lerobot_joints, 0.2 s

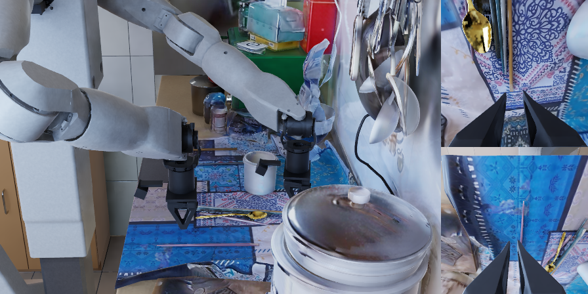R joints -47 -73 88 118 52 32 57, 353 -301 80, 0 0 -100, 2 100 0, 13. L joints 60 1 -87 -46 -47 -47 60, 638 -136 41, 1 0 -100, 18 98 0, 30. Camera 399 -1477 809, 3 91 -42, 100 -3 0
{"right_j1.pos": -46.6, "right_j2.pos": -72.5, "right_j3.pos": 87.5, "right_j4.pos": 117.7, "right_j5.pos": 51.6, "right_j6.pos": 31.8, "right_j7.pos": 57.0, "right_grip.pos": 14, "left_j1.pos": 60.0, "left_j2.pos": 1.2, "left_j3.pos": -87.3, "left_j4.pos": -46.4, "left_j5.pos": -47.3, "left_j6.pos": -47.2, "left_j7.pos": 60.1, "left_grip.pos": 33}

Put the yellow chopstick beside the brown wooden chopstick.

{"right_j1.pos": -46.6, "right_j2.pos": -72.5, "right_j3.pos": 87.5, "right_j4.pos": 117.7, "right_j5.pos": 51.6, "right_j6.pos": 31.8, "right_j7.pos": 57.0, "right_grip.pos": 14, "left_j1.pos": 59.1, "left_j2.pos": -0.7, "left_j3.pos": -88.4, "left_j4.pos": -42.4, "left_j5.pos": -49.0, "left_j6.pos": -47.9, "left_j7.pos": 57.1, "left_grip.pos": 35}
